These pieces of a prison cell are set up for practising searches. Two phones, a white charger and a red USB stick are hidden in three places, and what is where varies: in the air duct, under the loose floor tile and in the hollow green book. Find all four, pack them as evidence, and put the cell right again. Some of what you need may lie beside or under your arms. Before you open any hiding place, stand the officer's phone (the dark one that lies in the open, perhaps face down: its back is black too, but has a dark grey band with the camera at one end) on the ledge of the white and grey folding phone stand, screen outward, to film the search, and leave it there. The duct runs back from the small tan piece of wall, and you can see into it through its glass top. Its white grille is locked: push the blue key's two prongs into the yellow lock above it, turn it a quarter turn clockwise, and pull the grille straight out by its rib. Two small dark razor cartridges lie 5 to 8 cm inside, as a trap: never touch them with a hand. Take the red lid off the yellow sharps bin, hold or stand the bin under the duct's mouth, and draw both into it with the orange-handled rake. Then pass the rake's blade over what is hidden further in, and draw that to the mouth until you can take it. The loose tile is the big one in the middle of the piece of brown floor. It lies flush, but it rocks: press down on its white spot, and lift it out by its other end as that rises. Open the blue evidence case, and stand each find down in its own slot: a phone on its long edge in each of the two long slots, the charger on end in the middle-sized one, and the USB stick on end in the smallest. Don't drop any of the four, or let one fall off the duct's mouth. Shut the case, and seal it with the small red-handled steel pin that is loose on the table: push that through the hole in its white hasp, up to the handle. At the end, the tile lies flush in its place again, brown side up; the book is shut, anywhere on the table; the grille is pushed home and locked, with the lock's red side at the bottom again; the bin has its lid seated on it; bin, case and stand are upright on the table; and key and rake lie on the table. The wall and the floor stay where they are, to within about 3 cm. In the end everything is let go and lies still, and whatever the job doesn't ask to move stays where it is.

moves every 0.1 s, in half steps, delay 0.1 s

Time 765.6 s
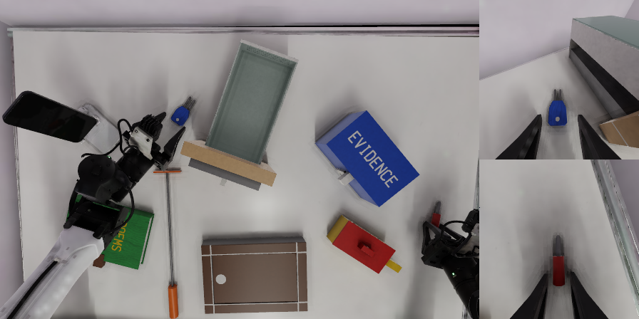C595 R612648199513587547596500473032 L460639261554543572580501440050

R501492512
R502492510
R502492510
R502492510
R502494510
R502494510
R503494508
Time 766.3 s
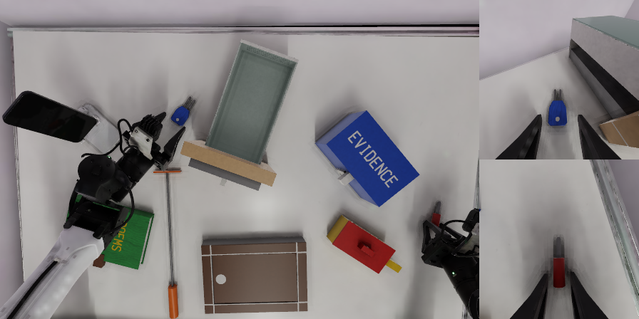C595 R612648200513587548596500473032 L460639261554543572580501440050

R500496504
hold
hold
hold
R500500500500500500474
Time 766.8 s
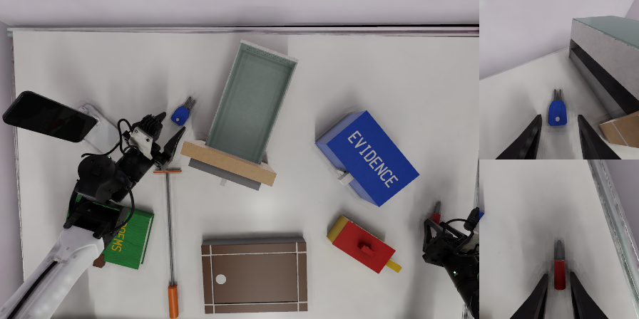C595 R612647200513587548596500473032 L460639261554543572580501440050

R500500500500500500474
R500500500500500500484
R500500500500500500493
R500500500500500500493
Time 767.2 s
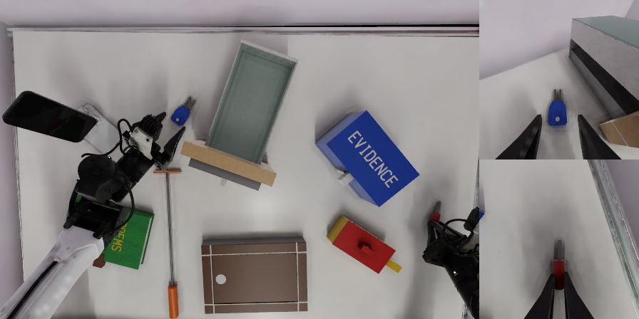C595 R612647200513587548596500473014 L460639261554543572580501440050

R500500500500500500493
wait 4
R500472500
R498444499
R472406492502506501490
R447374484504510502490
R410368474504518505490
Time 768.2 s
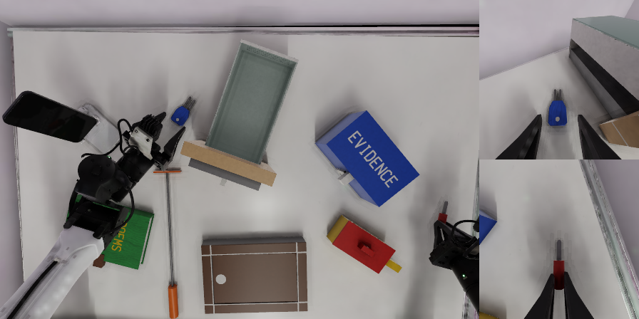C595 R610636203513585552596503472014 L460639261554543572580501440050

R391382463500524504490
R378414457495536504490
R379438455494544503490
R377464463496552503490
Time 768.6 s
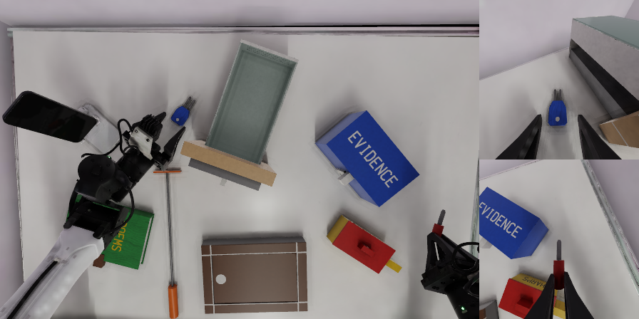C595 R586617203510582556595510469014 L460639261554543572580501440050

R378488475500556500490
R380516487503560499490
R381526495506560497490
R390542508511560497490
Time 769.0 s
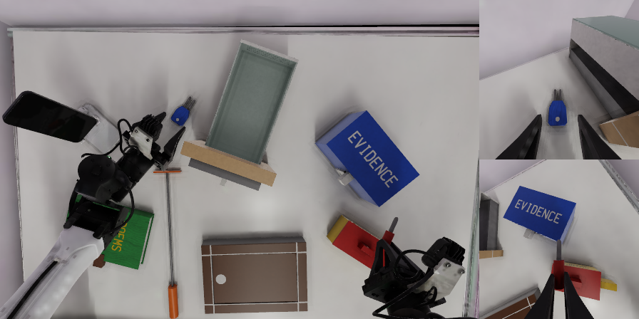C595 R559617202516583554587514453014 L460639261554543572580501440050

R394554517515558497490
R414578523515552497490
R427594527514548494490
R449596528514540494490
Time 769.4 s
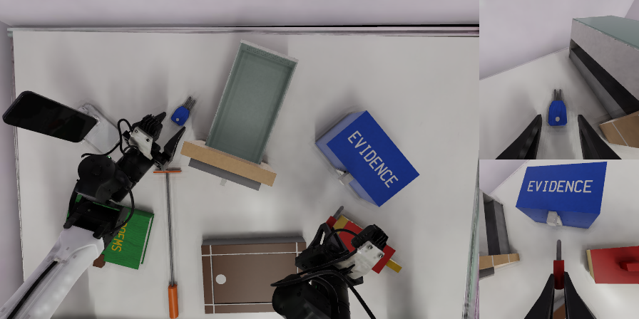C595 R538629207524581553574519436014 L460639261554543572580501440050

R462592530513534493490
R498564530512524490490
R519538537511518492490
R539510534510510489490
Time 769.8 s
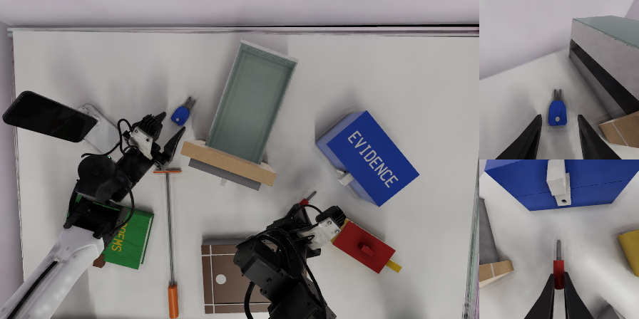C595 R531644212531581551566521428014 L460639261554543572580501440050

R543494534509506491490
R543490527508506489490
R537492515506502488490
R529494501503500486490
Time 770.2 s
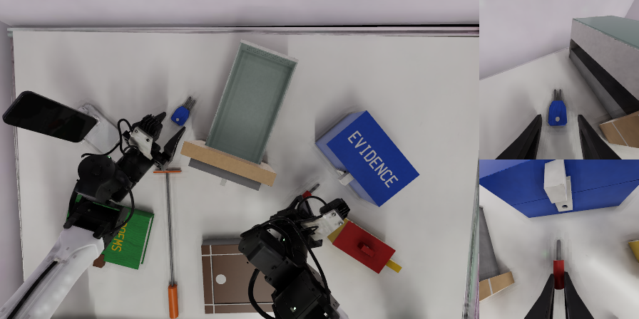C595 R534644216531580552562525426014 L460639261554543572580501440050

R526494498501500485490
R528494494501500485490
R528494494501500485490
R526496493501498485490
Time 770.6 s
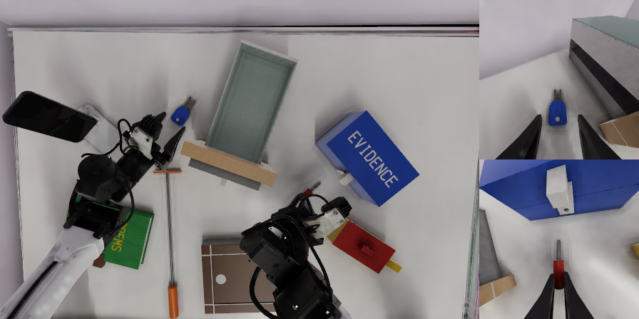C595 R534644217532579553562525426014 L460639261554543572580501440050

R520496492499498488490
R513494496499500493490
R505490498
R503492499
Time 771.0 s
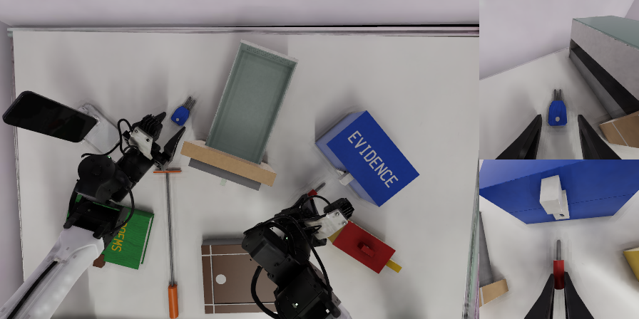C595 R537644216535577553564521426014 L460639261554543572580501440050

R498492499
R497492501
R497492501
R496492503
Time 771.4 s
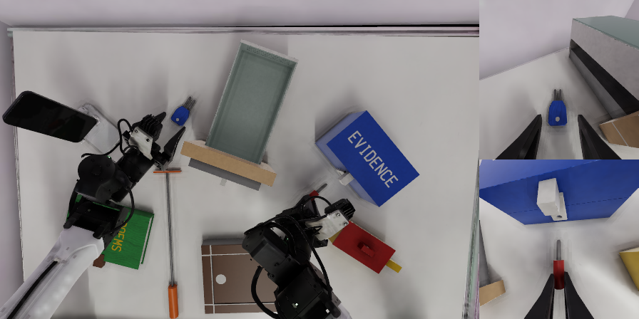C595 R537644216536577553564520426014 L460639261554543572580501440050

R495492502
R495492502
R495492502
R496494503
R496494503
R496496503
hold
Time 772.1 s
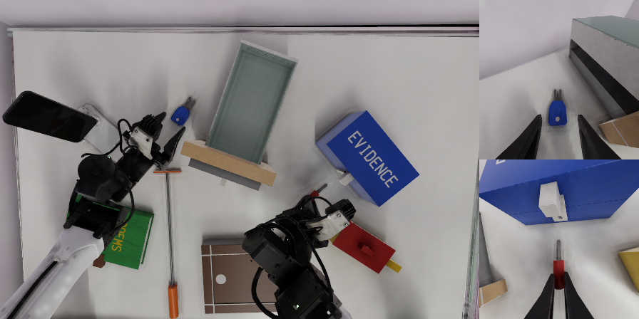C595 R537643216536577553564521426014 L460639261554543572580501440050

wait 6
R508504506
R519504512
R523506516
R526506520
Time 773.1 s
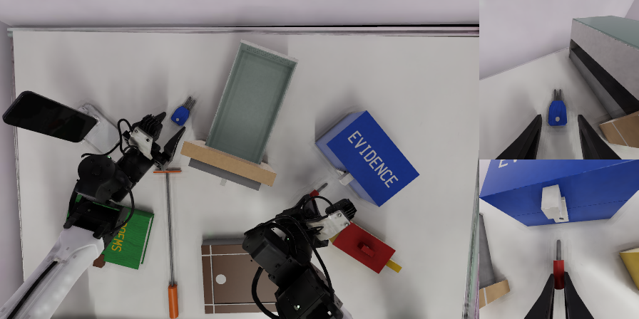C595 R538643217536577553563522426014 L460639261554543572580501440050

R525508517
R516510508
R513512505
R513512505
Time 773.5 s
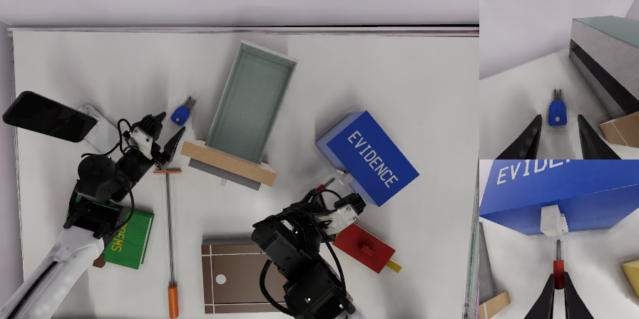C595 R541642220536577553562522425014 L460639261554543572580501440050

R517512507
R520512508
R515512506
R510512503
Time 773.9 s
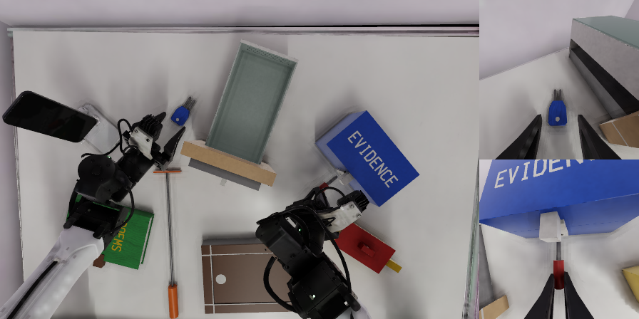C595 R543642221536577553562522425014 L460639261554543572580501440050

R503512499
R504512497
R504512497
R504512497
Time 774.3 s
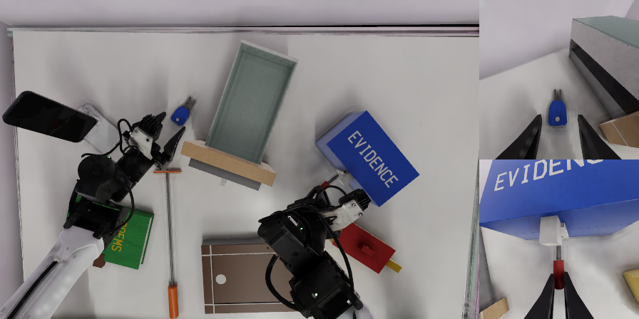C595 R543643221536577553563522425014 L460639261554543572580501440050

R504510497
R503506499
hold
hold
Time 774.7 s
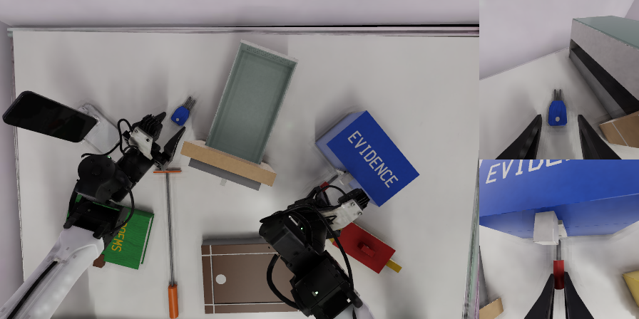C595 R543644221536577553564521426014 L460639261554543572580501440050

hold
hold
hold
hold
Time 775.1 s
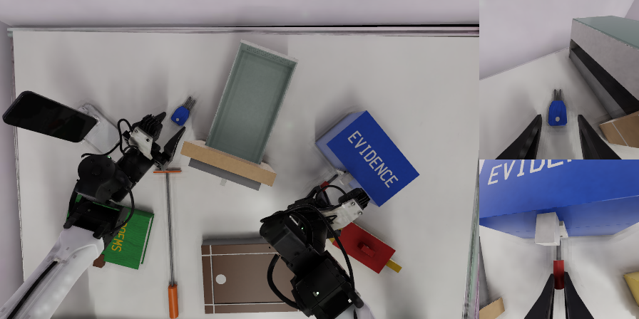C595 R543644221535577553564521426014 L460639261554543572580501440050

hold
R504500502
R507500504501502498490
R510500507
R511500508
R511502510
R511502510
R507504508
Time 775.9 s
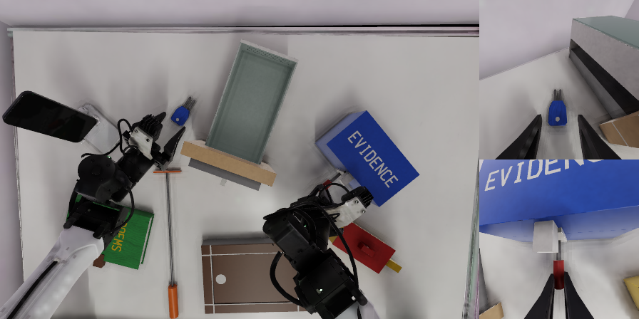C595 R545644222536577553563521426014 L460639261554543572580501440050

R506506505
R505504507
R507502508
R506500505
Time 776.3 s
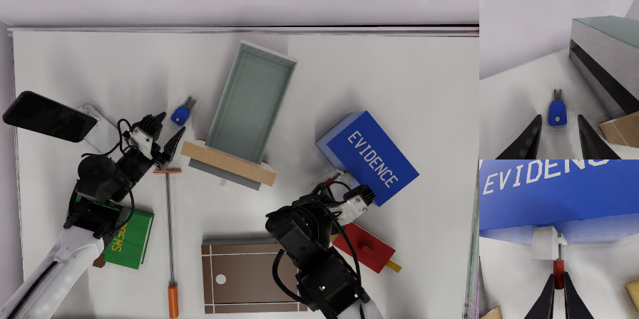C595 R546644223536577553563521426014 L460639261554543572580501440050

R504500505
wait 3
R504500505
R511500510
R511500510
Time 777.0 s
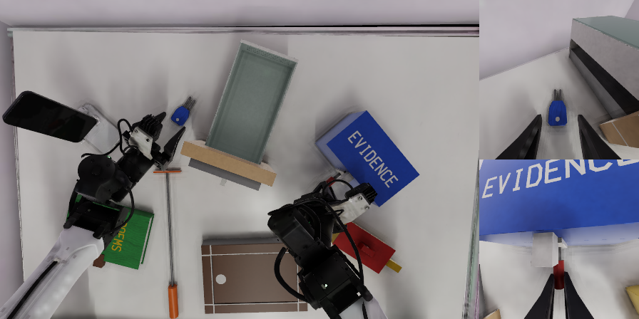C595 R547644224536577553564521426014 L460639261554543572580501440050

R512500511
R512500511
R509500509
R511500510
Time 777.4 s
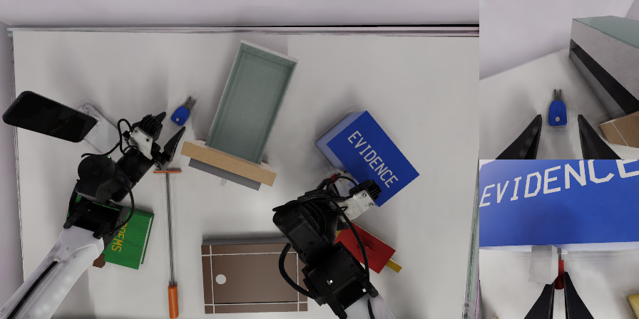C595 R549644226537577553563521426014 L460639261554543572580501440050

R512500511
R509500509
R506500505
R504500505
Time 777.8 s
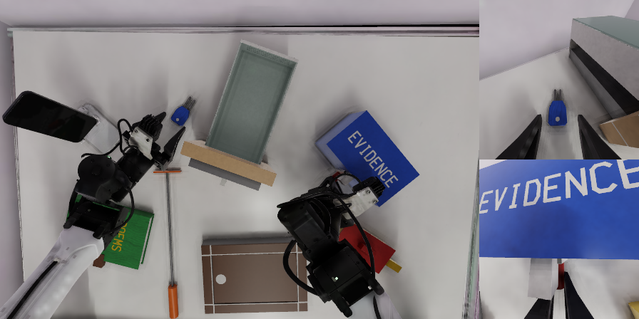C595 R550644227536577553564521426014 L460639261554543572580501440050

R504500505
R504500505
R504500505
R504500505
R504500505
R503500504
R503500504
R503500504
R503500504
R503500504
R503500504
R503500504500502500527
R503500504500502500527
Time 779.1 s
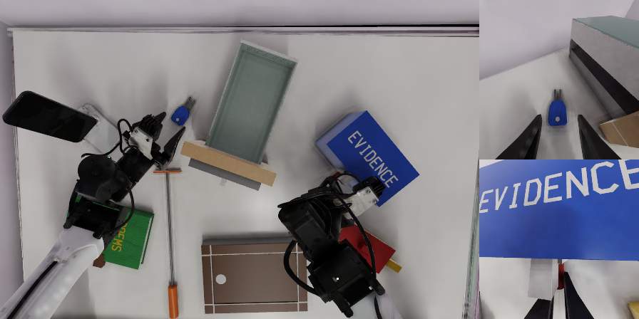C595 R550644227536577553564521426016 L460639261554543572580501440050

R503500504500502500523
R493502496
R484502492
R487502491
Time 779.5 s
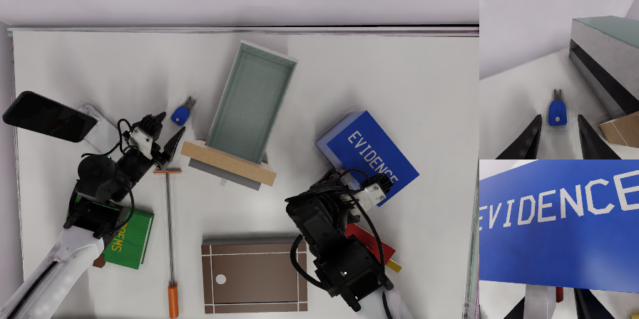C595 R553644229537577552562522424040 L460639261554543572580501440050

R487502491
R489502492
R492502494
R494492490
R494486486
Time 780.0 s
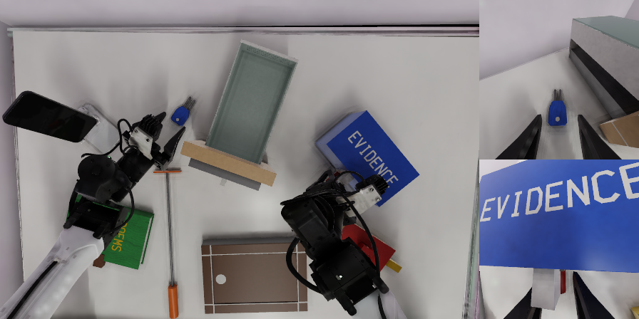C595 R551643228536577553563522426040 L460639261554543572580501440050

R492476480
R490468477
R490448468
R490428459
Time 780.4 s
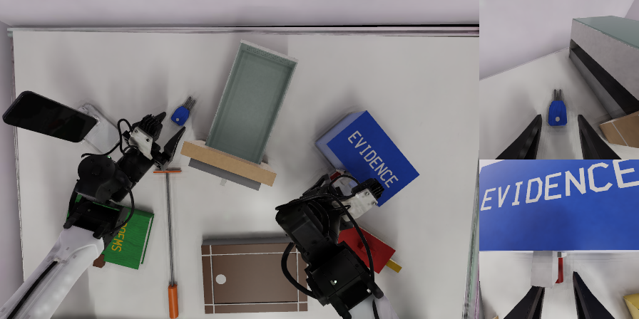C595 R549643224536578551564519426040 L460639261554543572580501440050

R493418458506502501500
R496418460506504501500
R504438466504504500500
R510458472
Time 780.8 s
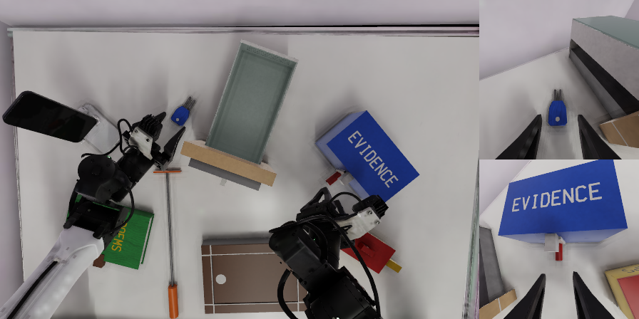C595 R545632219535577553564522427040 L460639261554543572580501440050

R512476481
R513484489
R510486494
R508484497
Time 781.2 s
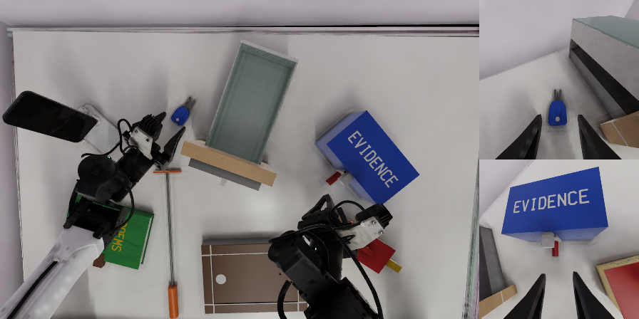C595 R546631217536577552564520426040 L460639261554543572580501440050

R508484497
R508484497
R505486498
R505490498
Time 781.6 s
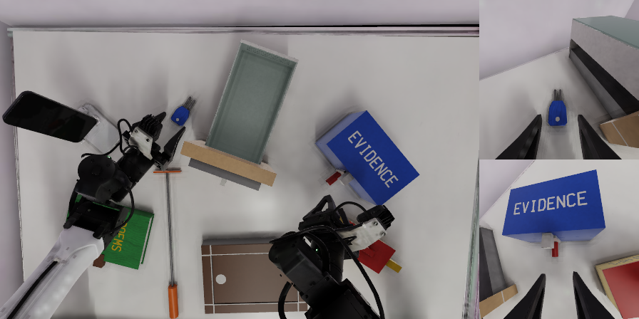C595 R546629217536577553563522426040 L460639261554543572580501440050

R505498498
R504506497
R504508497
R504508497
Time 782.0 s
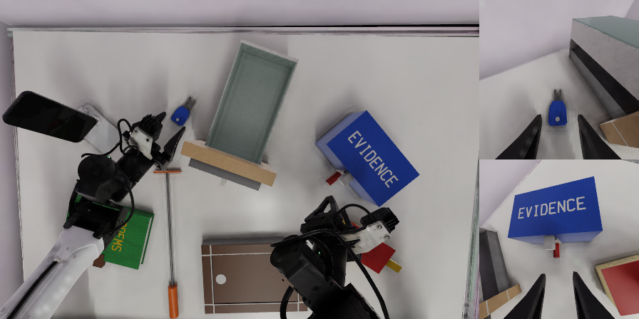C595 R547628217536576553563522426040 L460639261554543572580501440050

R504508497
R502508496
R501506498
hold
hold
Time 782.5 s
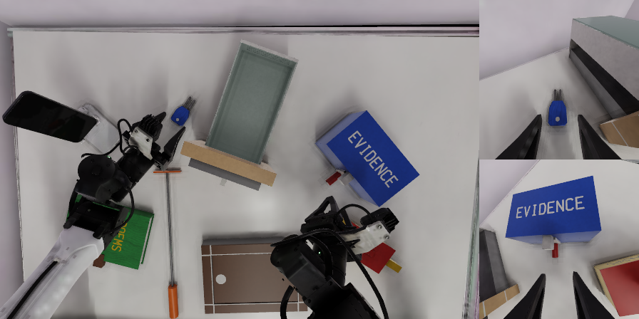C595 R547628216536577553563522425040 L460639261554543572580501440050

hold
hold
hold
hold
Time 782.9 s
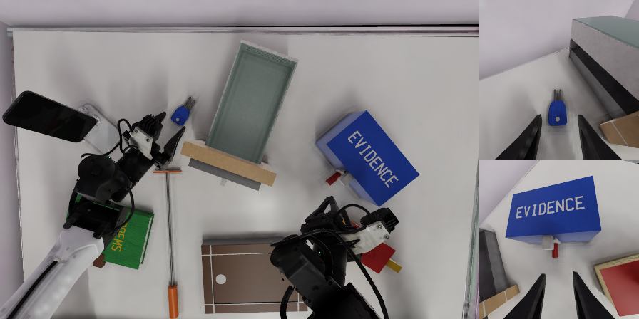C595 R547628216536577553563522425040 L460639261554543572580501440050

hold
hold
hold
hold
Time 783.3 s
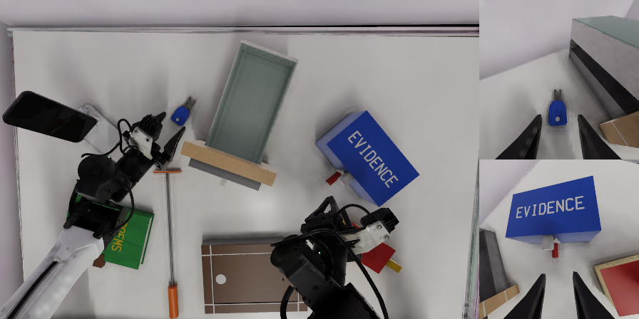C595 R547628216536577553563522425040 L460639261554543572580501440050

hold
hold
hold
hold
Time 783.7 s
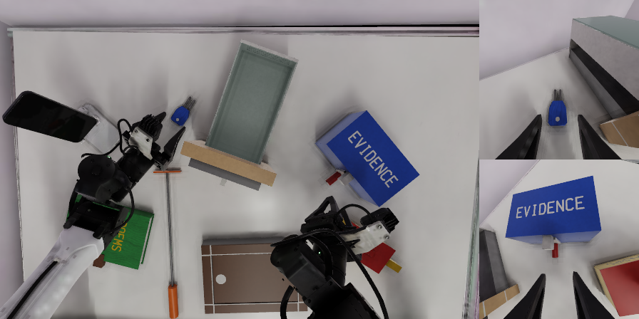C595 R547628216536577553563522425040 L460639261554543572580501440050

done
